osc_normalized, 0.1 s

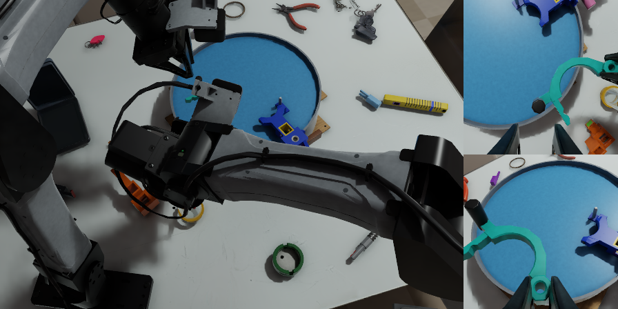R 253 109 176, 83 -3 -55, -14 -98 -15, 14. L 325 162 231, 4 -34 -94, -99 -13 1, 24. Camera -88 -1 737, 46 12 -88, 13 -99 -7

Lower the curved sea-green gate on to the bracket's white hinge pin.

[0.000, 0.000, 0.000, 0.000, 0.000, 0.000, 1.00, -0.002, -0.005, -0.008, 0.000, 0.000, 0.000, 0.50]
